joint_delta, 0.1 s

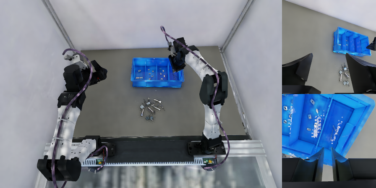R joints 15 122 110 -52 0 -2, 471 -170 113, 40 13 -91, 31 -95 0, 17. L joints -2 56 59 -25 7 -23, 332 267 300, 92 -14 -37, 2 -92 39, 84. Camera -149 21 952, 47 3 -88, -1 -100 -4

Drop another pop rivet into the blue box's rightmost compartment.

R579399387450523555501
